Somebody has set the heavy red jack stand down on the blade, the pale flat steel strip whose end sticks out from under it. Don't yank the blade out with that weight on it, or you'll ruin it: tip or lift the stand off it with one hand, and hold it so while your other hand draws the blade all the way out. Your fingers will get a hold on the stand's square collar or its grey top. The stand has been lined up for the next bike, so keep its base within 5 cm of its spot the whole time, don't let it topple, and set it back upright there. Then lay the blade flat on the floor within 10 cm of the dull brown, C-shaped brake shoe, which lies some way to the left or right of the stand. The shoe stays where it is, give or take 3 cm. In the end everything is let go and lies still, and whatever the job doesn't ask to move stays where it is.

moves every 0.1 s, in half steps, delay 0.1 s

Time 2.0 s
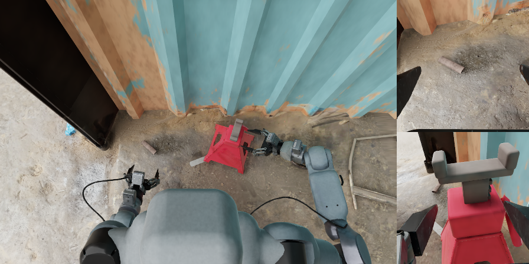C573 R545815339415537537540501591075e611759225 L443825311512558581599501484101e419749167

R499496518502488502500
R499496516502488504500
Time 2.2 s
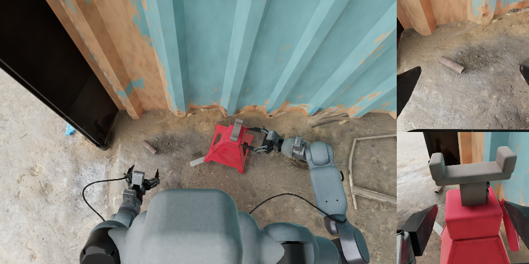C573 R545814340413536533536501593075e610760229 L443825311512558581599501484101e419749167

R501498514502492502500
R501500508
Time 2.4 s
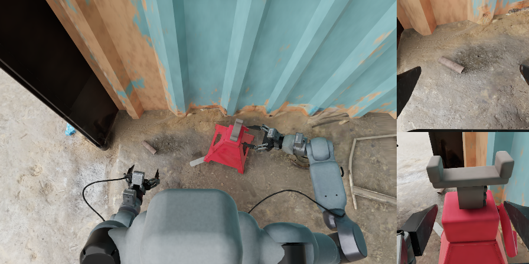C573 R545814342411535530532500595075e610760233 L443825311512558581599501484101e419749167

Re506494505
Re506494503
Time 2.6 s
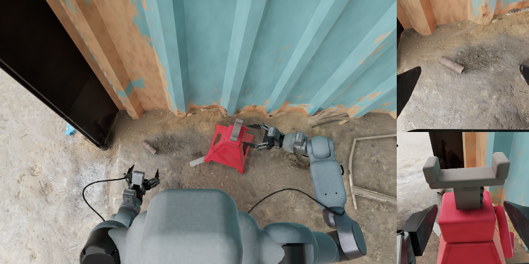C573 R545814342411535530532500595075e610760234 L443825311512558581599501484101e419749167

hold
hold
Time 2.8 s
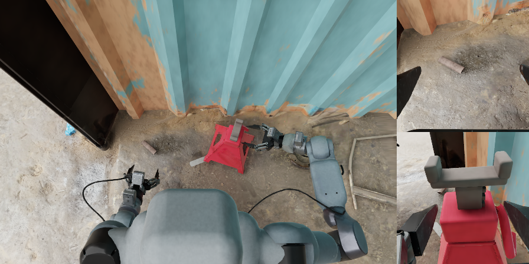C573 R545814342411535529531500595075e610760234 L443825311512558581599501484101e419749167

hold
R492502505500500500493
R483506507500500500493
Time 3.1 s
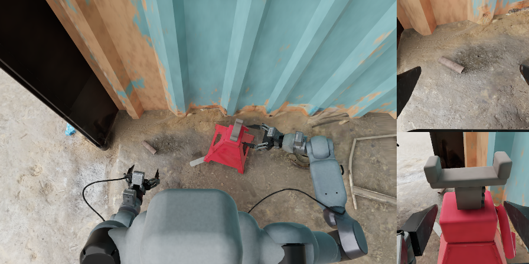C573 R545814342411535530531500595074e610760234 L443825311512558581599501484101e419749167

R469510511500500500490
R461512511500500500493 Le472496506
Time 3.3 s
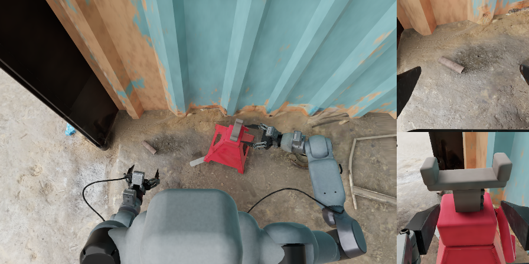C573 R543814343411535530532500595068e609761235 L443825311512558581599501484101e418748167

R459512511500500500490 Le469494509
R457510512500500500493
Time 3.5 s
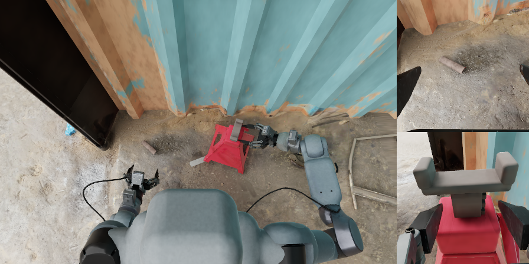C573 R539816345411535530532500595062e608762236 L442825311512558581599501485101e416748168

R472506506500500502460
R488500501500500502460
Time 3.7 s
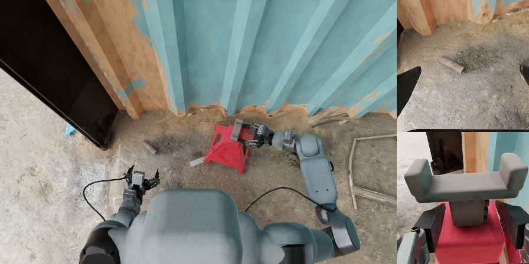C573 R536817346411535530532500595052e606763237 L443825311512558581599501484101e415748168

R498500500500500500460e506494503
R498500500500500500462e506494503 Le482496505
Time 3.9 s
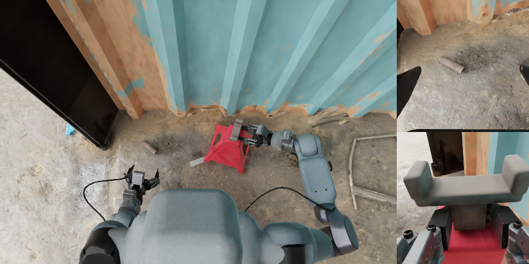C573 R535817346411534530532500595039e606764237 L443825311512558581599501484101e415748168

R498500500500500500462 Le486498505
R498500500500500500462
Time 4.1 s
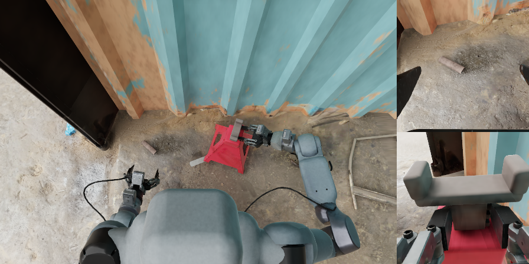C573 R535817346411534530532500595039e607763237 L443825311512558581599501484101e414748168

R498496500
R498492500
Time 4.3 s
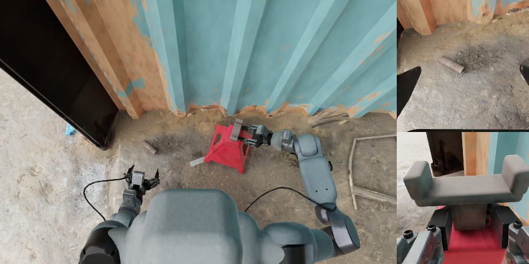C573 R535817346411534530532500595039e607763237 L443825311512558581599501484101e414748168

R498486502 L512512503498508502500
R496482502500498504490 L523524506494514504500
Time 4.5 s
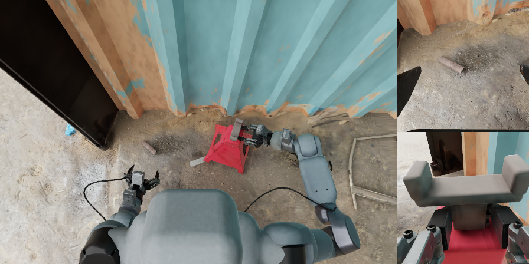C573 R535817346411535530533500595039e607763237 L443826311513558580599501483101e413748169

R496478504 L535542511493524507491
R497474506 L545550514491530507491
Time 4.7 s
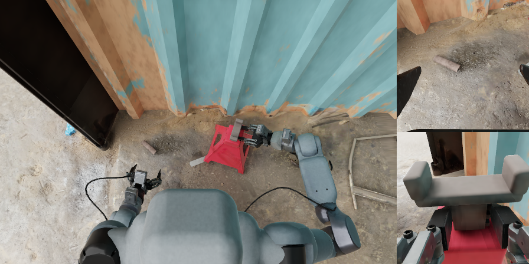C573 R535817346411535530532500595039e607763237 L446829312517560578597502477100e410750172

R495474506 L525534510494518504494
R495470508504500506490 L527532512494518504493
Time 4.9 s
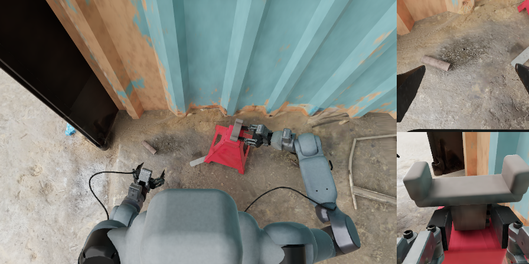C573 R535817346411535530532501595039e607763238 L450833313523563574595504468093e407753177

R493466509504500506490 L541548511491528507494
R493466509504500506490 L525532512495520506500
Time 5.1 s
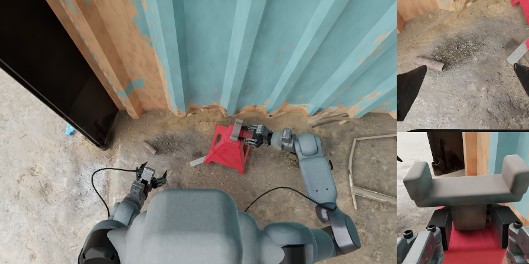C573 R535817346411535529532501595039e607763238 L454837314528565570592504460090e404755180

R493468511504500506490 L525534510495518506493
R493468511504500506490 L541548509491528507494
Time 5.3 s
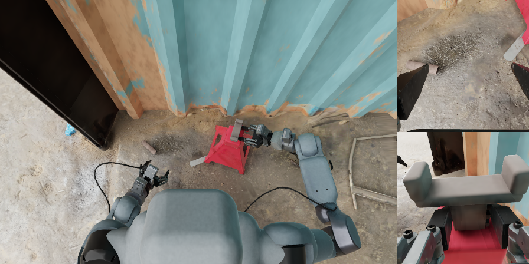C573 R535817345411536529532501595039e607763237 L457840315531567567588505454087e401758186

R493468511504500506490 L525532512494518504500
R493468511504500506490 L523534514494518504494
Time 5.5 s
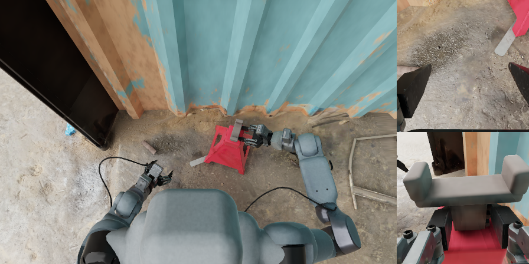C573 R535817345411536529532501595039e607763237 L461845316536570562584505446082e399761191

R493468511506500505490 L539550509491528507495
R493468511506500505490 L521534514495518506500
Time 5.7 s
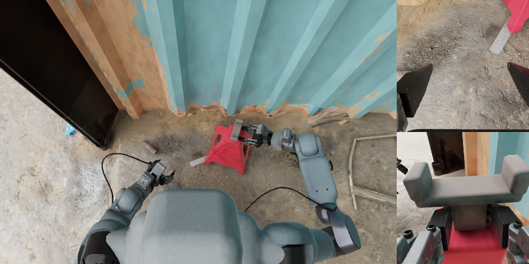C573 R535817345411536529532502595039e607763237 L465848317540572557579505439079e398763196

R493470511506500505490 L525534512495518506493
R495470512506500505490 L541546509491528507494
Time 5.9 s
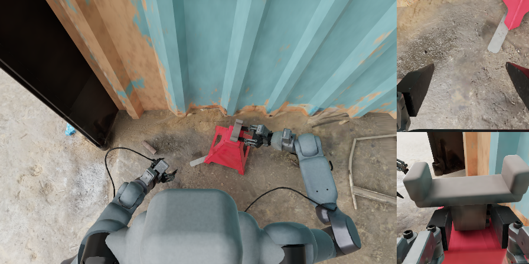C573 R535817345411535529532502595039e607763237 L467852318542574553575505434076e397765203

R495470512506500505490 L523530514494518504500
R495468512506500505490 L523532514495516506493
